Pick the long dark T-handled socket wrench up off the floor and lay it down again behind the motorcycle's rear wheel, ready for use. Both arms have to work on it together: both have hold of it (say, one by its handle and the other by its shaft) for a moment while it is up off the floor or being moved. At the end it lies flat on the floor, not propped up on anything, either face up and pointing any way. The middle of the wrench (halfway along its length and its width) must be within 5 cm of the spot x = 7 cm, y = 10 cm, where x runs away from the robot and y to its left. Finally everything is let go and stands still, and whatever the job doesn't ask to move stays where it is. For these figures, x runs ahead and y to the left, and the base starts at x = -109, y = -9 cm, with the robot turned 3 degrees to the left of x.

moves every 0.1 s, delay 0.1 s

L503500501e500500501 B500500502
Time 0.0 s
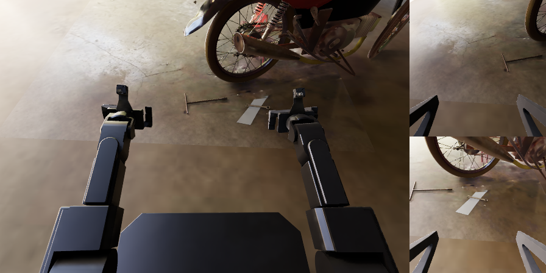C560 R572629350508554583599485500099e579605233 L437626352489551585599514504099e433605234

L512500504500502497500e500500505
L527501508501504494500e501499509
L540500512501505492500e502499515
L554500515500507489500e504498521
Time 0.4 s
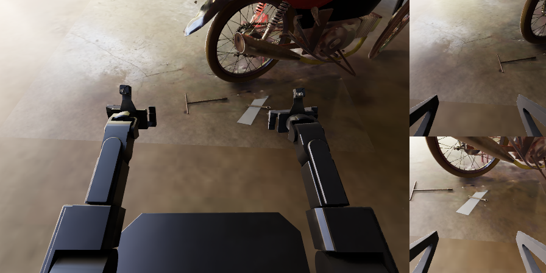C560 R572629350508554583599485500099e579605233 L443627352494552585600507503099e433605235

L565500515500508487500e507498525
L575503512498509485500e509497528
L582507507495510485500e510495530
L585508502494511486500e511494533
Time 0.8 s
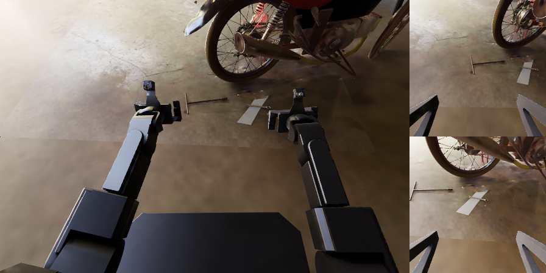C560 R572629350508554583599485500099e579605233 L468628357514553584599485494099e435603244

L587510496492511487500e512492535
L585515488489511489500e513490536
L583519481487511491500e515489536
L575523475486511495500e516487536
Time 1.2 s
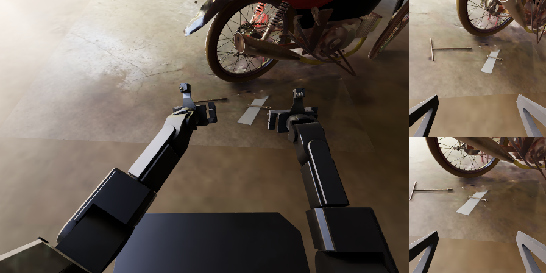C560 R572629350508554583599485500099e579605233 L502633353536559573591462486099e440600257

L567528469485510499500e517485536
L555533464484509502500e517484535
L543536460483509505500e518483533
L529538460484507509500e518482531
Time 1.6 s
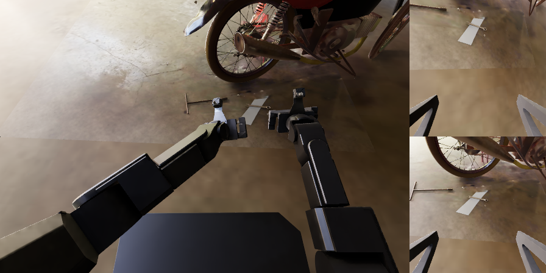C560 R572629350508554583599485500099e579605233 L528645338547572551587453487099e446595270

L515539462486506513500e518481529
L503537465488506515500e518481527
L492535470489504516500e517481524
L481533476490502517500e516482522
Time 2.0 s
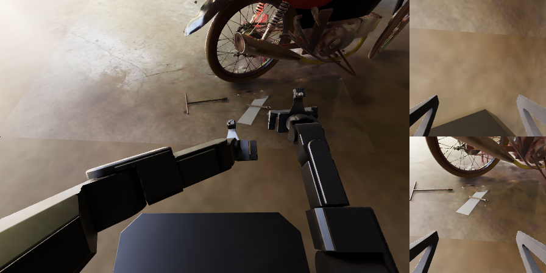C560 R572629350508554583599485500099e579605233 L533660320537589528593464491099e452588280

L475528482492502518500e515483520
L471523487495502518500e514484517
L471518492496500515500e512485515
L472514496498500513500e510487512
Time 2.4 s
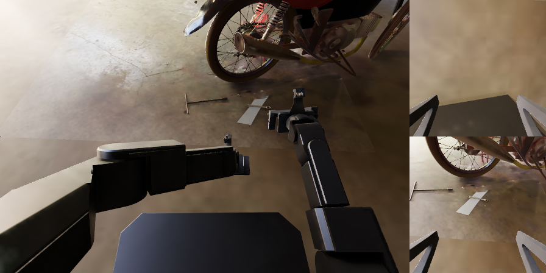C560 R572629350508554583599485500099e579605233 L524672310516598514599485495099e458582287

L474509501499500512500e509489510
L481505503500501509500e507492507
L491502505500501505500e506495505
L497500504e504497503
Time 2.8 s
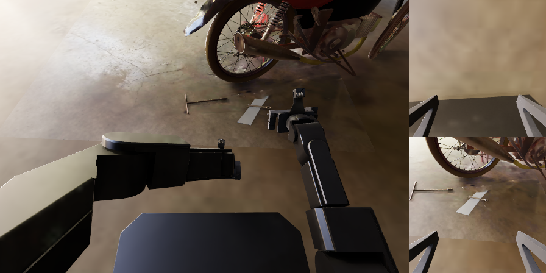C560 R572629350508554583599485500099e579605233 L515676308502599511600499495099e460579290

L499499505
L500498506
L500498506
L500498506
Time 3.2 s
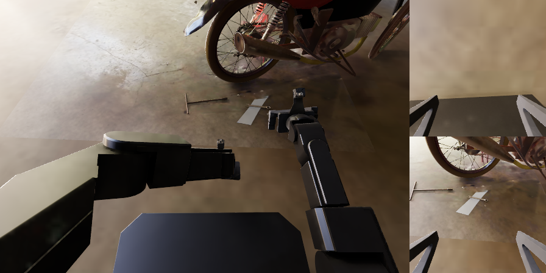C560 R572629350508554583599485500099e579605233 L514676308501599510600500495099e461579290

L500499504
hold
hold
hold
